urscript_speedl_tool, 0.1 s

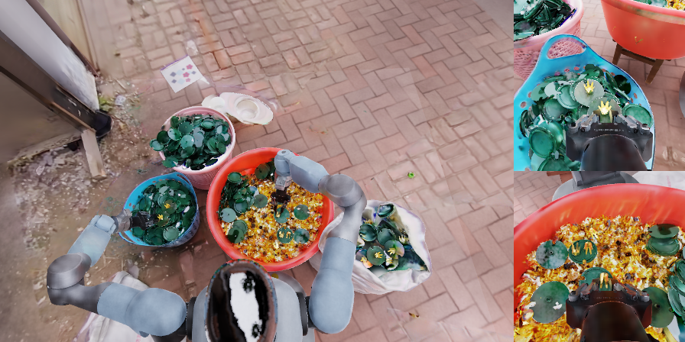R 85 1353 365, -8 85 -53, -96 9 28, 22. L -505 1412 359, 50 80 32, 53 0 -85, 20. Camera 1774, -1 92 40, 100 1 0

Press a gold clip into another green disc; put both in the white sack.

speedl(in_tool([0.000, 0.000, 0.000, 0.00, 0.00, 0.00]), a=5) # right
rq_move(255) # right
speedl(in_tool([-0.011, -0.005, 0.008, 0.00, 0.00, 0.00]), a=5) # left
rq_move(255) # left
